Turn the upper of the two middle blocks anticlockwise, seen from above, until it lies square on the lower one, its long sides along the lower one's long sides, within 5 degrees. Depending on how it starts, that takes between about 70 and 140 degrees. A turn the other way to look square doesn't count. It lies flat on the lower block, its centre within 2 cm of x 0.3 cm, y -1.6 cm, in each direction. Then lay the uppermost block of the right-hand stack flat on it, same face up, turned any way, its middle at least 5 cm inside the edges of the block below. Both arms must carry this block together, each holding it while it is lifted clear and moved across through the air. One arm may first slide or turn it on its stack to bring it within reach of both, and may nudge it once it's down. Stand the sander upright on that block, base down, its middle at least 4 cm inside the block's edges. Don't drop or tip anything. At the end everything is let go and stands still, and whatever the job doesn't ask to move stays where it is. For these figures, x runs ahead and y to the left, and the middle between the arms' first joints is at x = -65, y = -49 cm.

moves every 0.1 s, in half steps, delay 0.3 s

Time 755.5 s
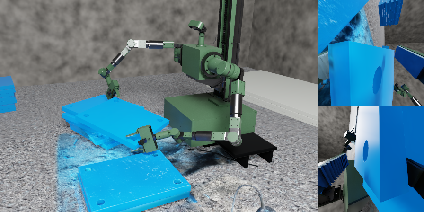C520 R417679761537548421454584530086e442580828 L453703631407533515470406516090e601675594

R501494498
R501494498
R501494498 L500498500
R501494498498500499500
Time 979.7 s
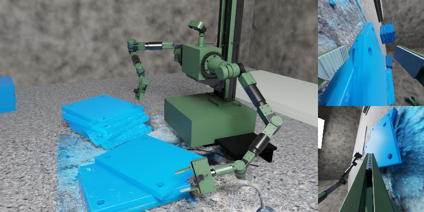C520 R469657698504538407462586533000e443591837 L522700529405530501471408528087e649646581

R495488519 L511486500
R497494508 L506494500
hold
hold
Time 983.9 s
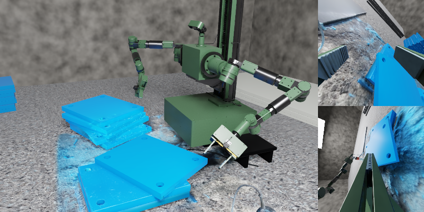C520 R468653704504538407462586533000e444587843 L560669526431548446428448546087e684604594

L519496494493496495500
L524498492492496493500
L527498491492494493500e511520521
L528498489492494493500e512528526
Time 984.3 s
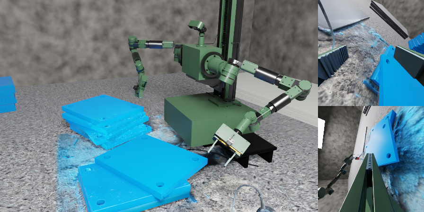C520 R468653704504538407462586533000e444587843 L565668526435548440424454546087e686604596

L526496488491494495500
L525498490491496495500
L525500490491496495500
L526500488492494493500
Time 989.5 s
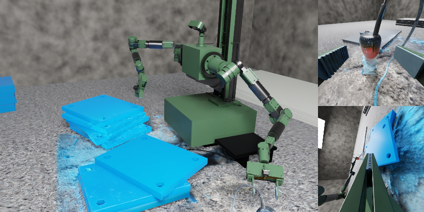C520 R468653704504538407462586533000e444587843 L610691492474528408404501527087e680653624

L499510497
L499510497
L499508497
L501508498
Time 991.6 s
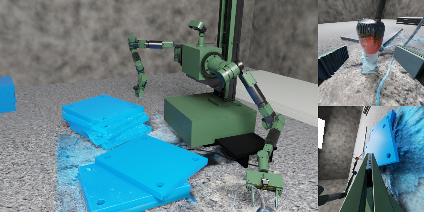C520 R468653704504538407462586533000e444587843 L610702488474528408404501527087e671664626

L495522483
L496516488
L495512485
L494514481
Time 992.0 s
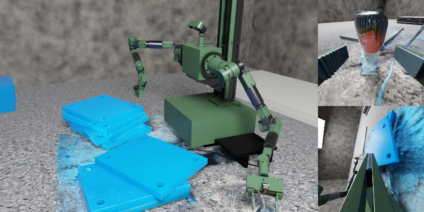C520 R468653704504538407462586533000e444587843 L609706485474528408404501527087e666668625

L493516478
L494514476
L494514476
L494512483
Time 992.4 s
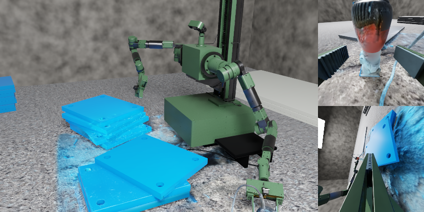C520 R468653704504538407462586533000e444587843 L608709481474528408404501527087e661672624

L493508485
L495508483
L496508482e466518494
L494508483
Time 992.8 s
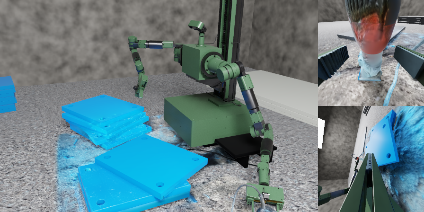C520 R468653704504538407462586533000e444587843 L607711477474528407404500527087e654676622

L492506486
L496506488
L497504490
L497502490
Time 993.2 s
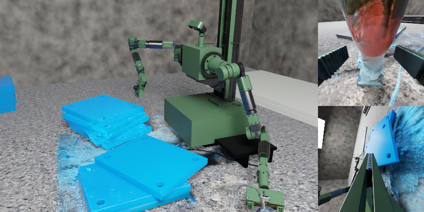C520 R468653704504538407462586533000e444587843 L607713474474528407404500527087e649679621

L497502490
L497502490
L497502490
L497502490
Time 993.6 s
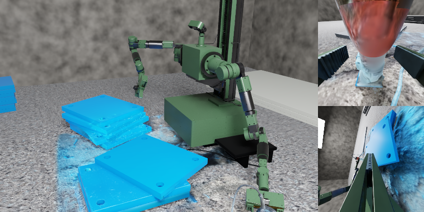C520 R468653704504538407462586533000e444587843 L606714472474528408404500527087e646680619

L497502490
L497502490
L496500492
L496500492e480508497
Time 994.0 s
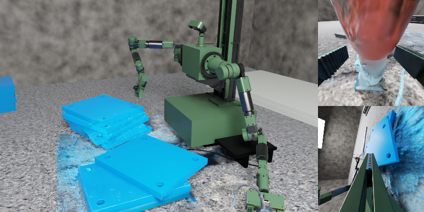C520 R468653704504538407462586533000e444587843 L606715470474528408404500527087e644680618

L497502490e478508496
L499502491e475510497
L496502492
L496502492
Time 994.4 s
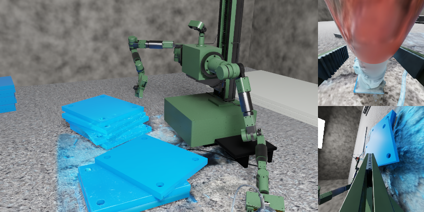C520 R468653704504538407462586533000e444587843 L605715469474528407404500527087e641681617

L499502496
hold
L500500500500498500460
L500500500500500500460
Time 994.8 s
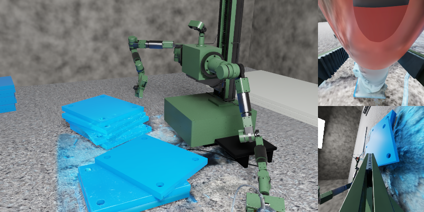C520 R468653704504538407462586533000e444587843 L605715467474528407404501527087e638682616

L503500499498500499460
L500498500498500499460
L500500500500498500460e516492497
L501500498500500500460e517492495
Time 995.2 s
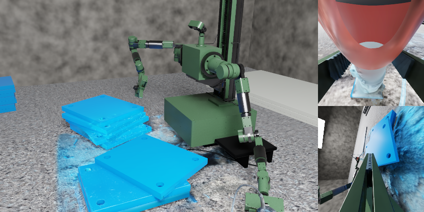C520 R468653704504538407462586533000e444587843 L604716467473527408404500528065e637682616

hold
hold
hold
hold
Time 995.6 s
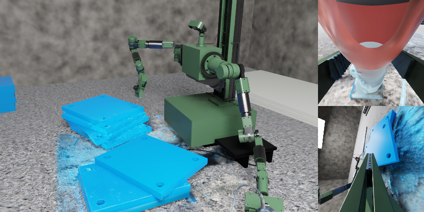C520 R468653704504538407462586533000e444587843 L604716467473527408404499528064e638682616

hold
L499496502
L499492502
L500484500
L500474500
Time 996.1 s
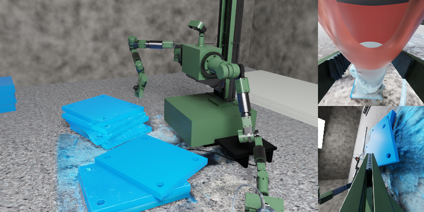C520 R468653704504538407462586533000e444587843 L604716467474528408404500527064e639681616

L500480500
L498478499
L496474501
L498470499
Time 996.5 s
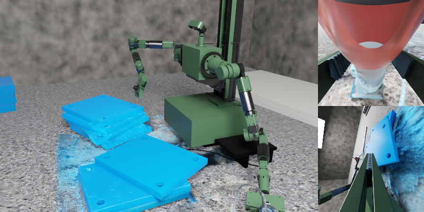C520 R468653704504538407462586533000e444587843 L605714468474529408404500527064e646678614

L498470499
L499472502
L499472502
L500480500
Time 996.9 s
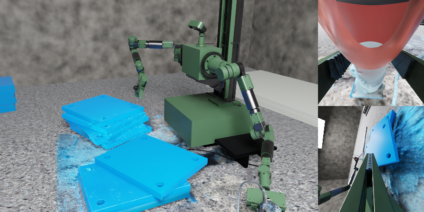C520 R468653704504538407462586533000e444587843 L605708468474529408404499527064e654671611

L498480499
L497476501
L497472501
L499474502
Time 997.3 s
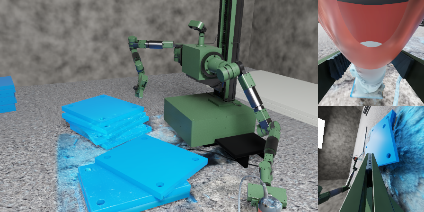C520 R468653704504538407462586533000e444587843 L605703468474529408404500527064e661664608

L499476502
L499476502
L500482500
L500482500
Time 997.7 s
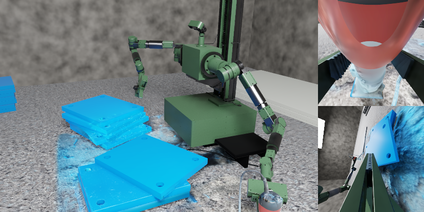C520 R468653704504538407462586533000e444587843 L605697468474528408404499527064e666658605

L501480503
L499476502
L499478502
L501478503
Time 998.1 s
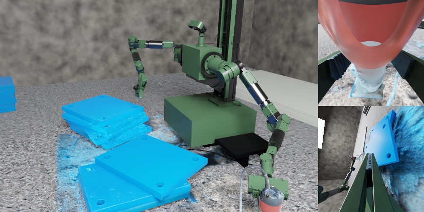C520 R468653704504538407462586533000e444587843 L605692468474528408404499527064e669653603

L501478503
L501486503
L499484502
L499480502
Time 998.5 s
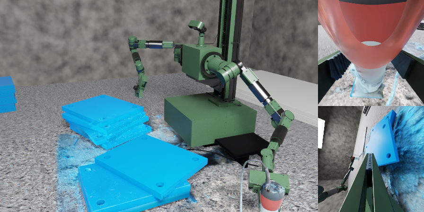C520 R468653704504538407462586533000e444587843 L605686468474528408404499527064e672647601

L499478502
L501480503
L501480503
L501480503
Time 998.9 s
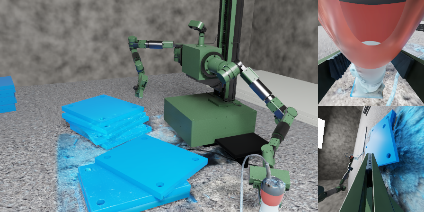C520 R468653704504538407462586533000e444587843 L605680468474528408404499527064e675641599

L502486501
L501486503
L498484506
L497480508
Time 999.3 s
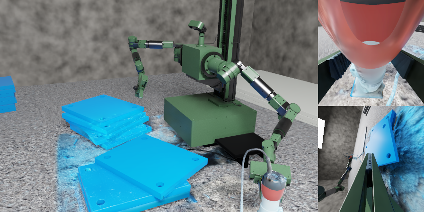C520 R468653704504538407462586533000e444587843 L605674467474528408404499527064e677635597

L497482508
L498482506
L498488506
L493492512
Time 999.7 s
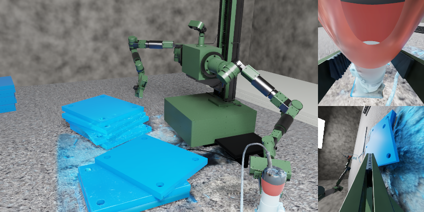C520 R468653704504538407462586533000e444587843 L604669468474528408404499527064e678630596

L489496519501502496490
L486498520501504496490
L486498520
L486498520503504497490
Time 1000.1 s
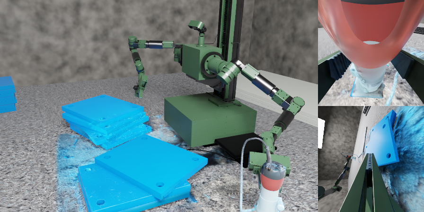C520 R468653704504538407462586533000e444587843 L603665470474528408404499527064e679626595

L486504520
L485510522501504496490
L483512524
L482512525501504496490
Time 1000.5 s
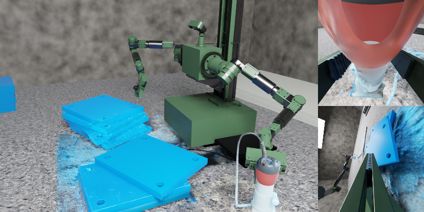C520 R468653704504538407462586533000e444587843 L599662474471528408405499530064e681624596

L482510525
L485510524503504497490
L489512519
L489512519
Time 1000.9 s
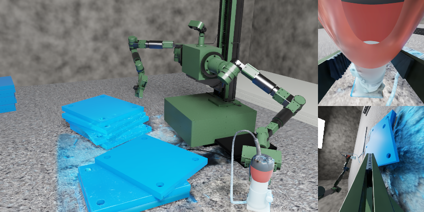C520 R468653704504538407462586533000e444587843 L595662479469527409405500533064e681625597

L485512522501502496490
L482512525501504498490
L483512524
L483510524501504496490e502496501
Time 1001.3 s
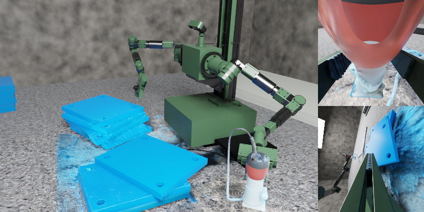C520 R468653704504538407462586533000e444587843 L592662483467528410406499535064e682625598

L482510525501504496490
L489512519
L489512519503502497490
L485510522503504497490
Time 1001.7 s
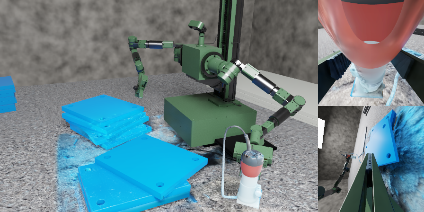C520 R468653704504538407462586533000e444587843 L588662487464527411407499537064e682626598

L482512525501504496490
L485512524501504496490
L483512524
L482512525501504496490
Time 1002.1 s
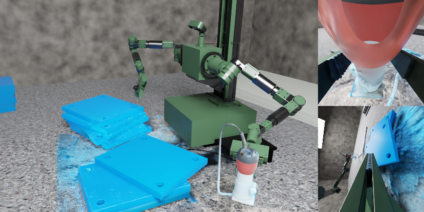C520 R468653704504538407462586533000e444587843 L585662491462527411408499539064e682626599

L486512520
L489512519
L485512522501502496490
L482512525503504497490
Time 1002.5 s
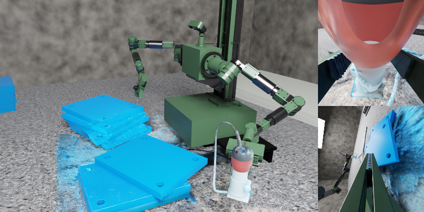C520 R468653704504538407462586533000e444587843 L581663495460526412409499541064e682627599

L482510525503504497490
L482510525501504496490
L485512524501504496490
L489512519
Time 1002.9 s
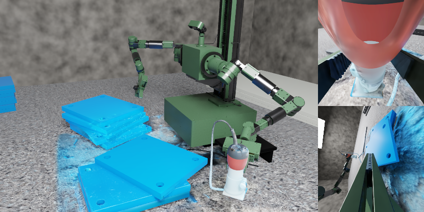C520 R468653704504538407462586533000e444587843 L578663499458526413410498543064e682628599

L489512519502502494490
L485512522502504494490
L482512525501504496490
L482512525501504496490
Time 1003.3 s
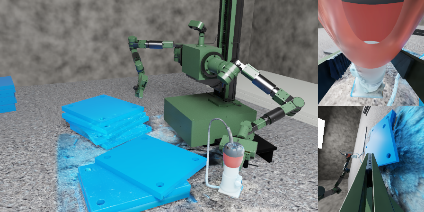C520 R468653704504538407462586533000e444587843 L574663504456526414411499545064e681628599

L482512525
L482512525501504496490
L488512521
L489512519
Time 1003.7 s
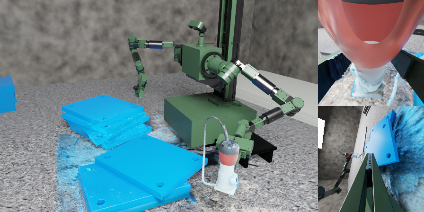C520 R468653704504538407462586533000e444587843 L571663508454526415412499547064e681629599

L485512522501504496490
L482510525501506496490
L482512525
L482512525501502496490
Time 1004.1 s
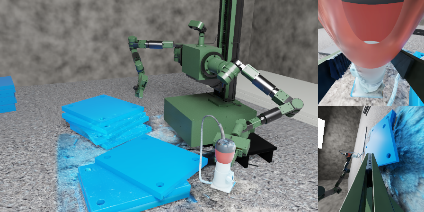C520 R468653704504538407462586533000e444587843 L567663512452526416413499549064e680630599

L482512525501504496490
L489512519501504496490
L489512519
L485512524502504494490
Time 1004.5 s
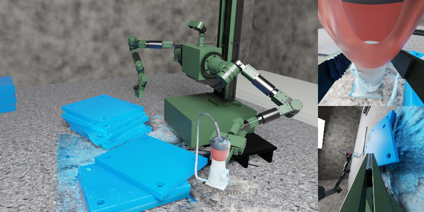C520 R468653704504538407462586533000e444587843 L563663517450525417414499552064e679631598

L481512527502504494490
L482512525501504496490
L482512525
L482512525501504496490
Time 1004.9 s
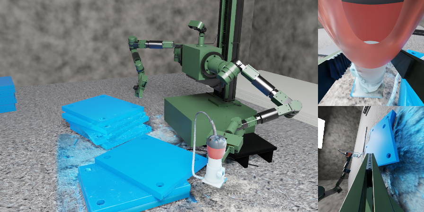C520 R468653704504538407462586533000e444587843 L560663521448525418415499553064e678632597

L489512519501504496490
L489512519502504494490
L485512524502504494490
L481512527
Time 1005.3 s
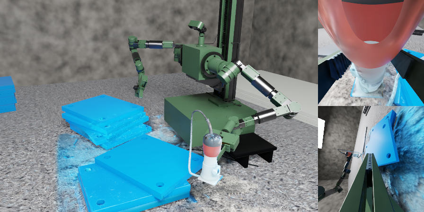C520 R468653704504538407462586533000e444587843 L556663525446525419417499555064e677633597

L482512525501504496490
L482510525
L482512525501504496490
L486512520
